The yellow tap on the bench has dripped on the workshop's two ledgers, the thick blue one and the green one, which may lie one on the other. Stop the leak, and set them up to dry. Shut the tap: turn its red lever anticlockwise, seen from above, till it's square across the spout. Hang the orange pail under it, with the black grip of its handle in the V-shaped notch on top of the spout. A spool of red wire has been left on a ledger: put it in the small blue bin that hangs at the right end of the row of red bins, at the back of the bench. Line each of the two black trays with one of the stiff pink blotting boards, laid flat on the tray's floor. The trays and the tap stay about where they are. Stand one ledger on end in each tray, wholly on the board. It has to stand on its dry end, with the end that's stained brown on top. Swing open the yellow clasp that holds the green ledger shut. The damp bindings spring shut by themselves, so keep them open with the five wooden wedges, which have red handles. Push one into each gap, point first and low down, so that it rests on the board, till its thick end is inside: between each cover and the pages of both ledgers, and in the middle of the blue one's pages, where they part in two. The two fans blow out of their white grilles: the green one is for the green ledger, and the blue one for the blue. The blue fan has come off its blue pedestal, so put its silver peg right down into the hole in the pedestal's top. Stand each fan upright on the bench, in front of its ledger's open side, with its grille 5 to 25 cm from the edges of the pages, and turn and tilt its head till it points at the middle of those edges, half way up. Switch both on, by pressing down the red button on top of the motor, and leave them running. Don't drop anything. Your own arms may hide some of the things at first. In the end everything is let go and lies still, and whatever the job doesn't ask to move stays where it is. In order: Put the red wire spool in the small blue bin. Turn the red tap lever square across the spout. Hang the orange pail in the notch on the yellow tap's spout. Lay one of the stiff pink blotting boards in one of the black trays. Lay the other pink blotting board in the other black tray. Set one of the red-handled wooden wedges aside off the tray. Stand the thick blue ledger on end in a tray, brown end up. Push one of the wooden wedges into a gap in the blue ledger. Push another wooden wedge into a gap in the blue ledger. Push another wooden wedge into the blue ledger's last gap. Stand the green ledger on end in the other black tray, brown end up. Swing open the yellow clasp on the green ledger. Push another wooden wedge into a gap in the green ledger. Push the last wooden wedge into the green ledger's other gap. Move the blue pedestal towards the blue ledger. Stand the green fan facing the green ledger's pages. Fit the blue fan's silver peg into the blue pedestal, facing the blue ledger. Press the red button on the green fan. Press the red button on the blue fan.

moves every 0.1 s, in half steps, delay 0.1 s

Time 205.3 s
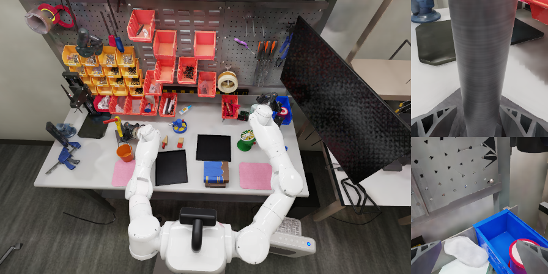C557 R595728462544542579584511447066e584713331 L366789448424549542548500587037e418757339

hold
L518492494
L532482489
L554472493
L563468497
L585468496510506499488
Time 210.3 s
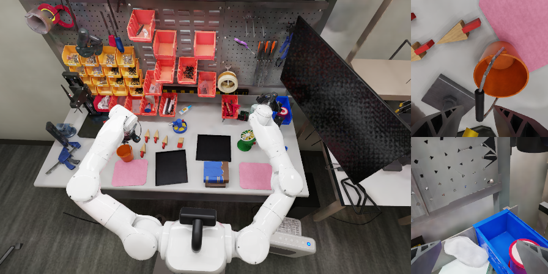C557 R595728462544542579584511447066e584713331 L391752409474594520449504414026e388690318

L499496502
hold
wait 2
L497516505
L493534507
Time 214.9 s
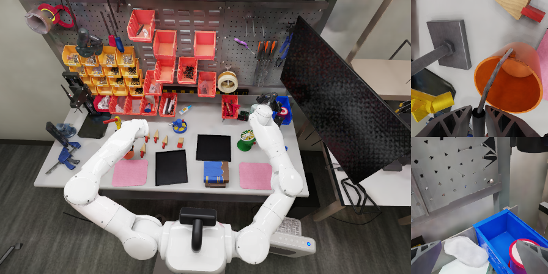C557 R595728462544542579584511447066e584713331 L389752408454583530524544413011e391683314

L492486521502482504490
L487484532502492501490
L492490524
L501494510e512494507
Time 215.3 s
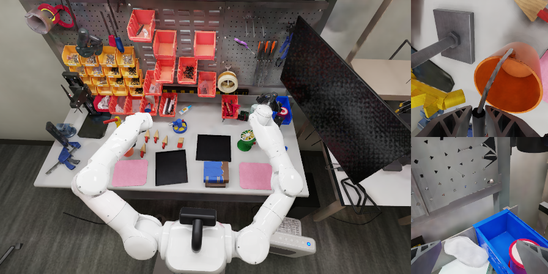C557 R595728462544542579584511447066e584713331 L387751411450583526532545417011e398679320

L503498502
L499494502
L502494504
L502494504
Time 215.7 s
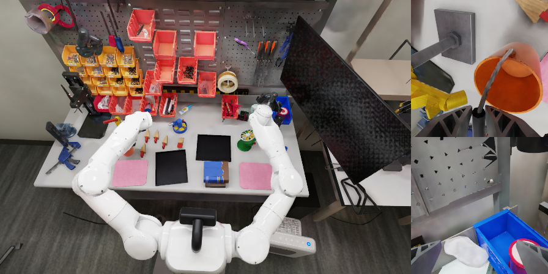C557 R595728462544542579584511447066e584713331 L387751412450583525533545417011e399678320

L502496504
hold
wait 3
L495496511
L491494523
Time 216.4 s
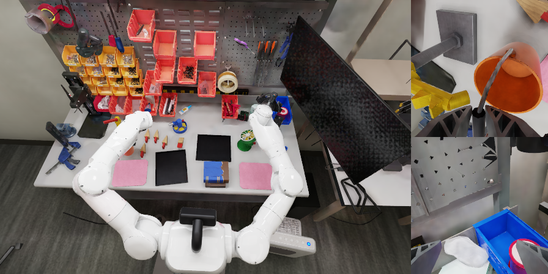C557 R595728462544542579584511447066e584713331 L387750413450583526533546417011e400678321

L487490525
L487490525
L489486526e527490514
L490484524e529488513
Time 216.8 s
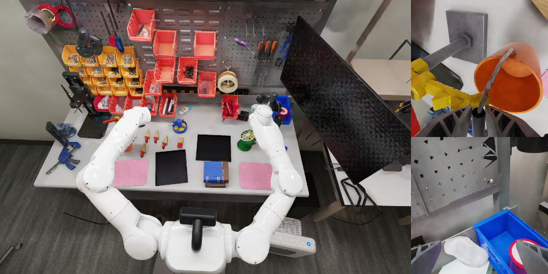C557 R595728462544542579584511447066e584713331 L386748418451583526532545417011e402678323

L483484524
L483490527
L486498527
L487500529
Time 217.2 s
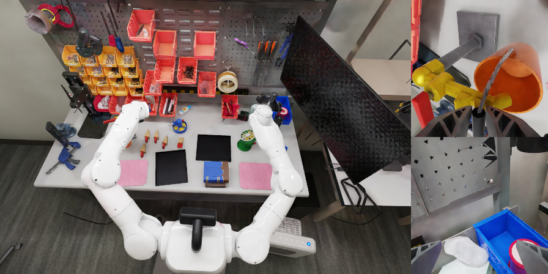C557 R595728462544542579584511447066e584713331 L383745423450583526532546417011e407678327

L489506526
L490510520
L494514510e513502510
L497516505e509498505
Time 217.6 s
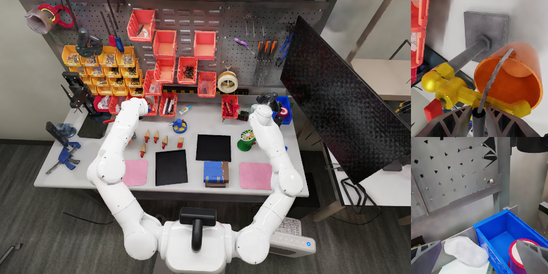C557 R595728462544542579584511447066e584713331 L382746428451583526533546417011e409680331

L494516499
L496518500
L498516499
L499508497
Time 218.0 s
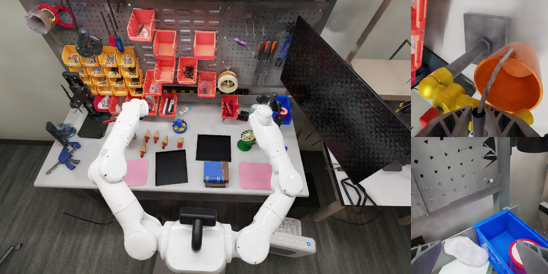C557 R595728462544542579584511447066e584713331 L381748429450582526532546417011e410680331

L499506497
L499506497
L498504499
L498504499
L498504499
L498504499
L499504497
L500504496
L500504496499502502515
L499500497499502502515
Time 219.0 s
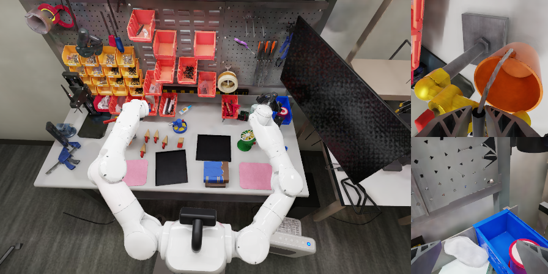C557 R595728462544542579584511447066e584713331 L382749428450583526532546417012e410680331

L498500499500500500512
L498496499
hold
hold
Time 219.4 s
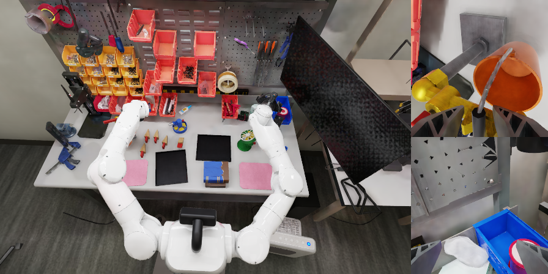C557 R595728462544542579584511447066e584713331 L382750428450583526532546417025e410680331

hold
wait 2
L510484495
L521466489
L529448487
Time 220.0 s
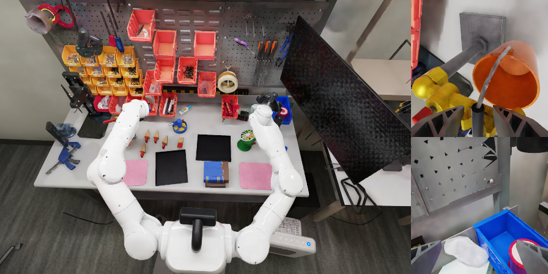C557 R595728462544542579584511447066e584713331 L383748427450583526533545417025e410679330

L531440484
L521420473501504491475
L509404466501506484475
L497418458503504476487e485466448
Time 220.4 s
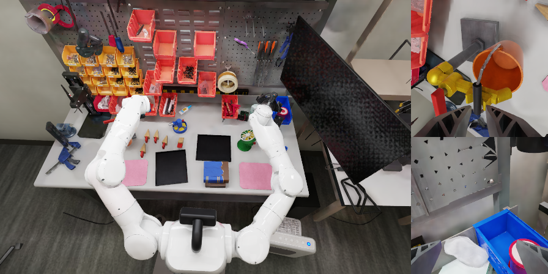C557 R595728462544542579584511447066e584713331 L388735422454585526532543416006e411673325

L497446456502504473500e477474446
L490508452501504475500
L494558452501504475500
L500604451498506477500
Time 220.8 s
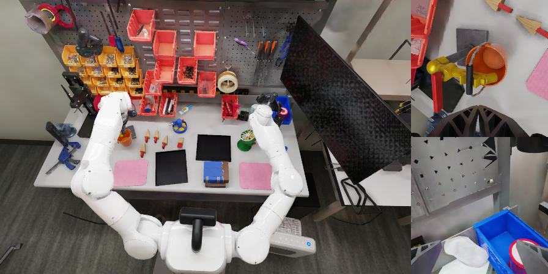C557 R595728462544542579584511447066e584713331 L387730413471591529537538415000e404670315

L505616458498506480500
L507628466497504482500
L504630474498504487500
L503632483498502492500
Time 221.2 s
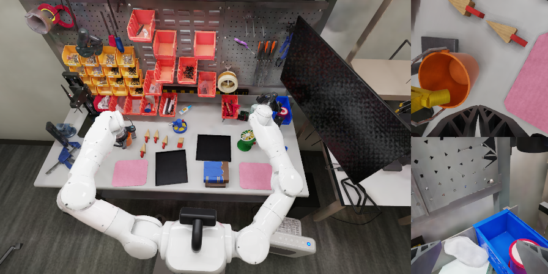C557 R595728462544542579584511447066e584713331 L387753406484594529540533414000e389680307

L505634489
L503628492
L504622493
L504592493
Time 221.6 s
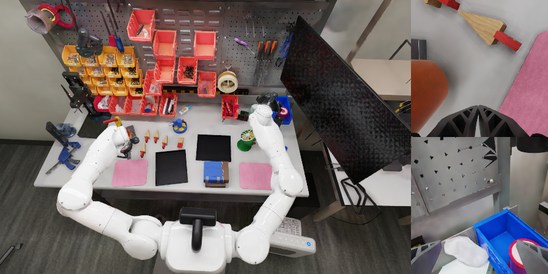C557 R595728462544542579584511447066e584713331 L387775405486595529540532414000e383689308

L504568493
L503532499
L503512499
hold
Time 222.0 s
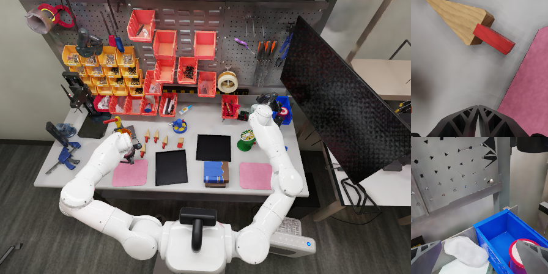C557 R595728462544542579584511447066e584713331 L387789404486595528540531414000e382694310

hold
hold
L500520500
L500542500501502498500
L500540493
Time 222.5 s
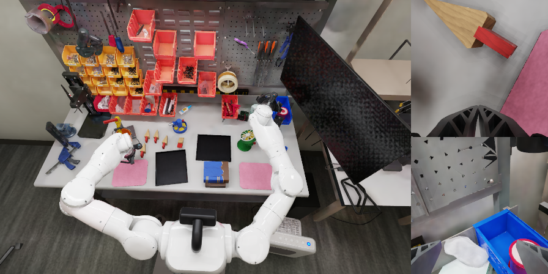C557 R595728462544542579584511447066e584713331 L387791405487595529540532414000e382695310

L502526489
L503512492
L502510489
L500510488
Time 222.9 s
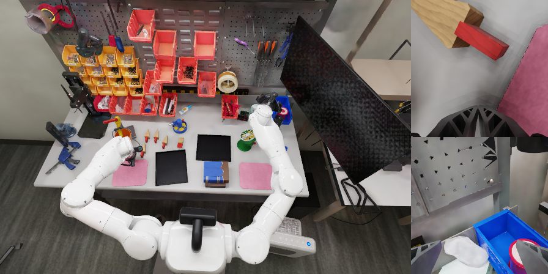C557 R595728462544542579584511447066e584713331 L387796404488595529539531414000e381697310

L499508490
L501508484
L500508477
L502508471
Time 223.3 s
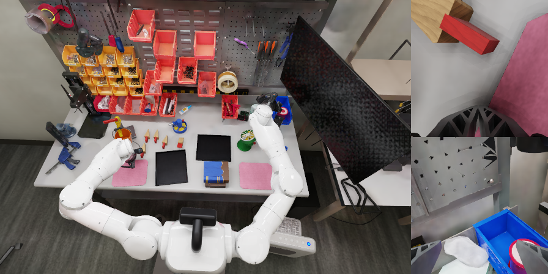C557 R595728462544542579584511447066e584713331 L387797402487595529539532414000e379698308

L502508466
L503510462
L504510460
L505510458
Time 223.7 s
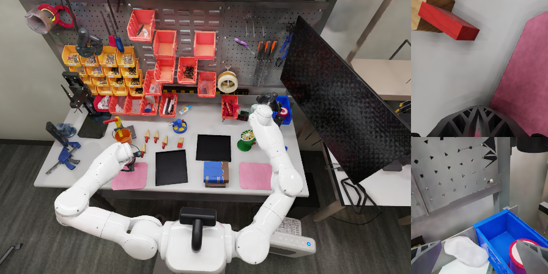C557 R595728462544542579584511447066e584713331 L387797397487594530539533414000e376701303

L505514461
L507510466
L504510474
L505508477
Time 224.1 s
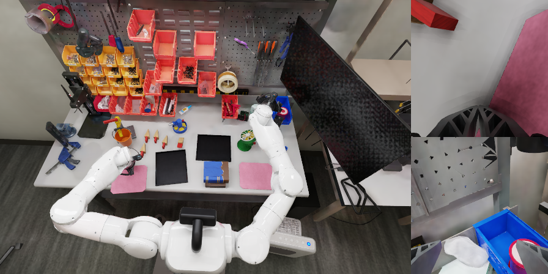C557 R595728462544542579584511447066e584713331 L387797392487594531539533414000e374703298

L503506476e500492488
L504506474e500490488
L502510473
L502510478
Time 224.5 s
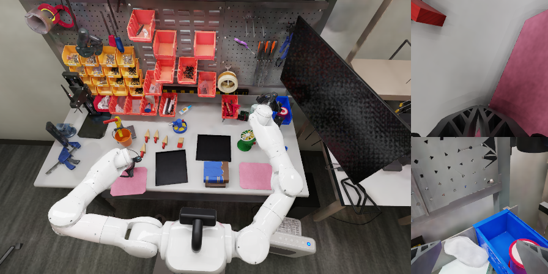C557 R595728462544542579584511447066e584713331 L388797389487595530539533414000e374702296

L502510485
L502510489
L502510489
L502510489
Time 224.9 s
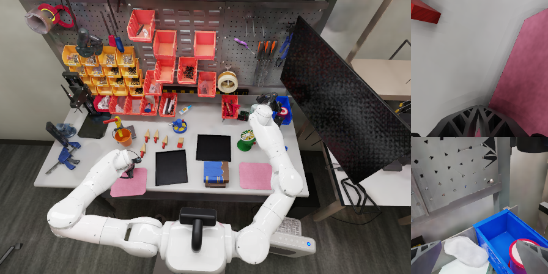C557 R595728462544542579584511447066e584713331 L388797388487594530539533414000e374702294

L500500500500500500500
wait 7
L501488510497500501500
L502474520496498500500
L505442526503498499500
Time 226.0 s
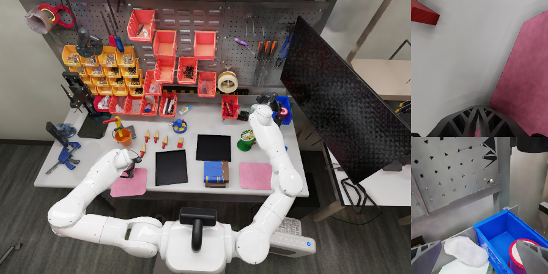C557 R595728462544542579584511447066e584713331 L388796388488595528540531414000e374702295

L508418529508500498500
L533424542525500494535
L555442555540498492535
L580464554545498488525e479564469
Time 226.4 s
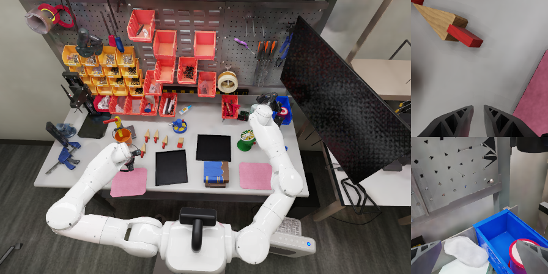C557 R595728462544542579584511447066e584713331 L390784394489593535541537417009e375700294

L586464558549500486506e486560477
L585464557551500487500
L586464555548498487500
L584464554548498487500
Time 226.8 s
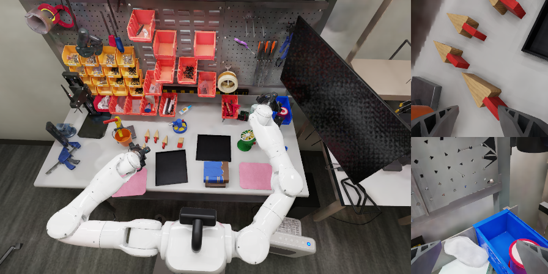C557 R595728462544542579584511447066e584713331 L408776407496573568548561437034e371714290

L586466555549500486500e502574520
L583470551548500487500
L584474550546498486500
L579474547546498486500
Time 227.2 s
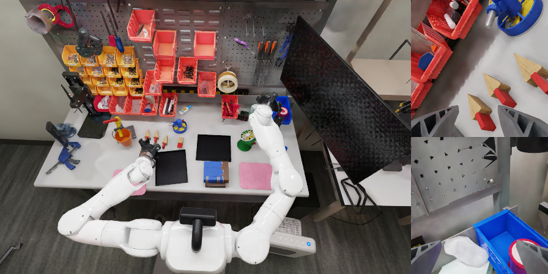C557 R595728462544542579584511447066e584713331 L421769418499548588554574460034e371728293

L571474544546496486500
L548478532545490488500e557616519
L534480521545486488500e561606512
L495490490539478491500
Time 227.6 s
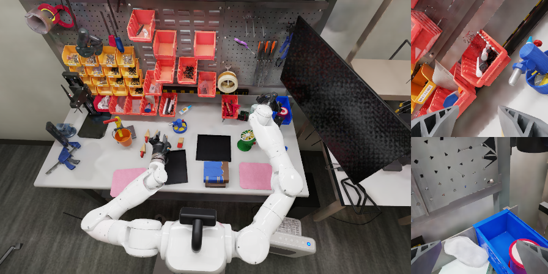C557 R595728462544542579584511447066e584713331 L436761428497510599562578493034e381755299

L463498465535470493500
L428504441524468496500
L408514424511468497500
L396506417506468499500
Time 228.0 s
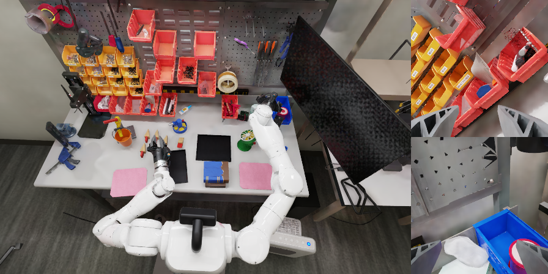C557 R595728462544542579584511447066e584713331 L427759419477489597564573523034e388767293

L398508418503470499500e493498428
L398508418502470501500e494494426
L397508415502470501500
L402508411502470504500
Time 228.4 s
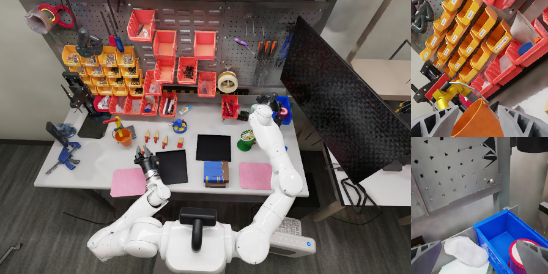C557 R595728462544542579584511447066e584713331 L406761403456487589557572539034e386766279

L407508407502470508500
L417512399501470514500
L422512393500472519500e523494409
L433512388498472527500e535498402
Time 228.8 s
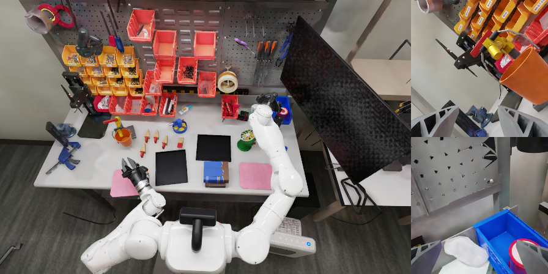C557 R595728462544542579584511447066e584713331 L388762383440481578542575551034e386762265

L435516380495470530500
L449518377495472535500
L459518376495474539500e541486422
L476530379488478542500e550484418
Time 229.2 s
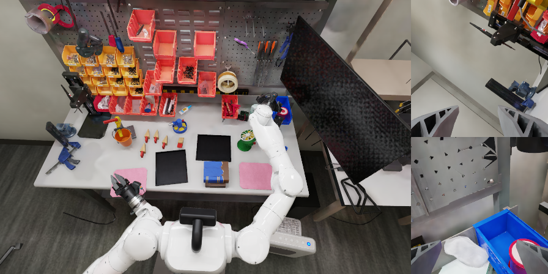C557 R595728462544542579584511447066e584713331 L377763362432469566517581556034e391760250

L484542377481480542500
L515562408468494529500
L538582439457504516500e529456442
L560586476453516499500e517458457
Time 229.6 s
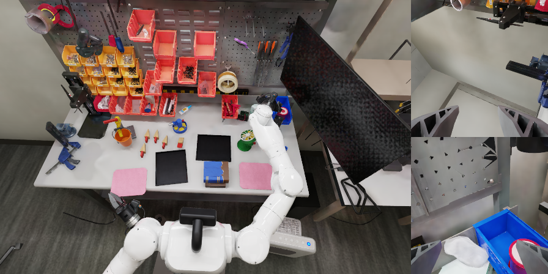C557 R595728462544542579584511447066e584713331 L377773339436461566488590542034e399755235

L563590494452518489500
L568576504458520488500
L566570508462520489500e487470494
L550552507472514492500e499478490
